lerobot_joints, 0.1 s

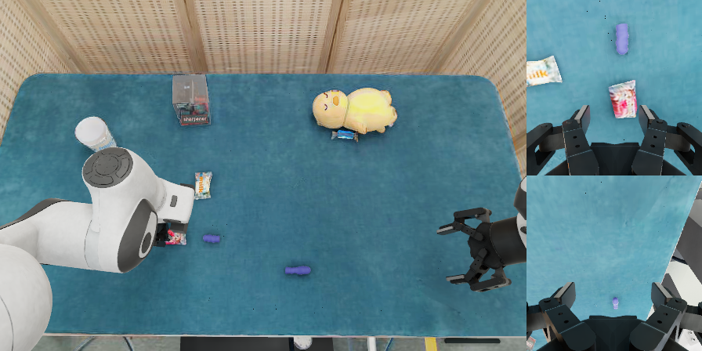R joints 6 0 -40 -140 25 117 -4, 364 -399 151, -6 50 -86, -100 1 8, 85. L joints -26 6 16 -147 -4 153 45, 443 179 81, 0 0 -100, -99 12 0, 56. Camera 255 -50 858, 36 2 -93, 1 -100 -2
{"right_j1.pos": 6.4, "right_j2.pos": -0.3, "right_j3.pos": -40.5, "right_j4.pos": -140.3, "right_j5.pos": 25.1, "right_j6.pos": 116.8, "right_j7.pos": -3.5, "right_grip.pos": 100, "left_j1.pos": -25.9, "left_j2.pos": 6.0, "left_j3.pos": 16.2, "left_j4.pos": -147.3, "left_j5.pos": -3.8, "left_j6.pos": 152.9, "left_j7.pos": 45.3, "left_grip.pos": 66}

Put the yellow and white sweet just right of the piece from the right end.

{"right_j1.pos": 6.4, "right_j2.pos": -0.3, "right_j3.pos": -40.5, "right_j4.pos": -140.3, "right_j5.pos": 25.1, "right_j6.pos": 116.8, "right_j7.pos": -3.5, "right_grip.pos": 100, "left_j1.pos": -25.3, "left_j2.pos": 8.3, "left_j3.pos": 14.8, "left_j4.pos": -142.8, "left_j5.pos": -4.4, "left_j6.pos": 150.8, "left_j7.pos": 62.8, "left_grip.pos": 66}
